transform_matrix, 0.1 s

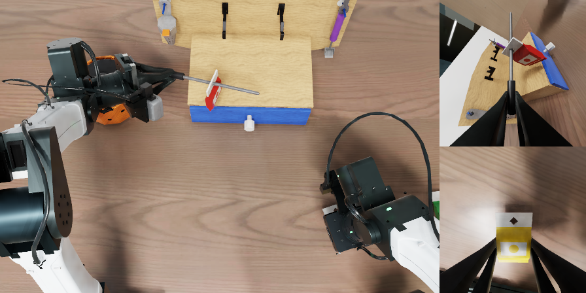R 179 -184 35, 16 5 -99, 32 -95 0, 47. L 439 146 149, 39 -89 -24, -53 0 -85, 13. Camera 11 34 915, 35 2 -94, 1 -100 -2
right matrix: 0.935 0.317 0.160 0.179 0.313 -0.948 0.054 -0.184 0.169 -0.001 -0.986 0.035; gripper: 0.047
left matrix: -0.754 -0.527 0.393 0.439 -0.463 0.002 -0.886 0.146 0.466 -0.850 -0.245 0.149; gripper: 0.013

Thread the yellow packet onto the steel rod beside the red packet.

right matrix: 0.891 0.381 0.248 0.201 0.351 -0.923 0.157 -0.174 0.289 -0.053 -0.956 0.067; gripper: 0.003
left matrix: -0.754 -0.526 0.393 0.439 -0.463 0.002 -0.886 0.146 0.465 -0.850 -0.246 0.149; gripper: 0.000
